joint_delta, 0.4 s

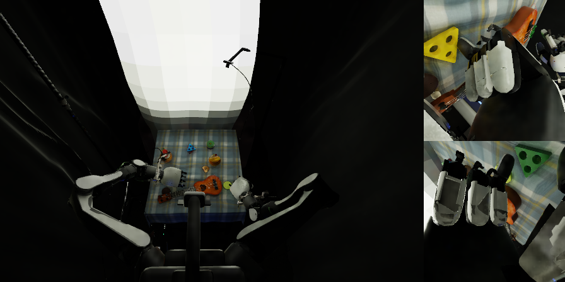R joints -69 -37 19 -141 -56 52, 277 -237 48, 0 -1 -100, -90 -43 0, 56, tips 40 115 72, 44 38 85, 26 79 3, 39 82 -12, 57 74 -22. L joints 41 -60 73 84 -58 33, 372 128 14, 0 -1 -100, -17 -99 1, 44, tips 22 -107 82, 23 -41 88, 19 -76 14, 35 -76 4, 52 -75 -7. Camera -110 -32 1122, 55 -4 -83, -4 -100 2

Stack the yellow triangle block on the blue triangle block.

R500500500500500500504i500500500 L418502496544552393480t500500500
